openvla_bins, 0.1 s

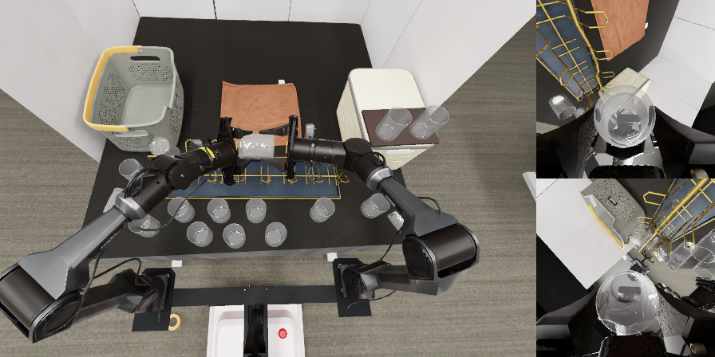R -7 -86 625, -95 -13 27, -1 91 41, 65. L -55 -84 620, 58 -32 75, 1 -91 -41, 65. Camera 850, 4 -40 -92

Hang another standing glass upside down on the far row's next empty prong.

128 128 129 128 129 129 235 128 128 128 128 128 128 144
